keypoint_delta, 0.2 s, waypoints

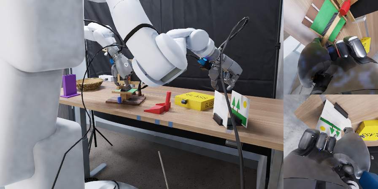R 344 185 889, 3 96 27, -100 1 8, 35, tips -48 -144 236, -45 -187 236, -20 -146 137, 1 -147 132, 19 -153 122. L -110 231 1140, -16 88 45, 92 30 -24, 16, tips -32 157 230, -32 182 231, -8 146 136, 12 148 131, 31 154 121. Camera 336, 0 23 97, 100 -1 0

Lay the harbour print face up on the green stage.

R501502500494501500503500500 L500500500485495504515505496m500500500r500500500
